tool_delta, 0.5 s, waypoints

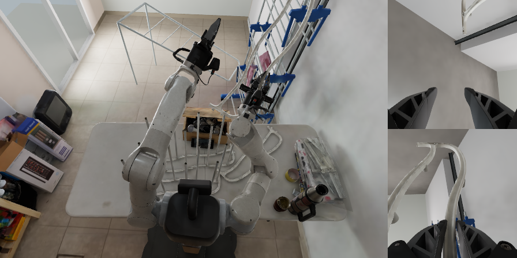R 303 589 669, 45 -46 77, 89 17 -42, 14. L 83 387 697, 51 -59 62, 5 75 66, 35. Camera 1379, 1 83 56, 100 -1 0

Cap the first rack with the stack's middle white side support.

R500499500500500500486 L520505524503479440501
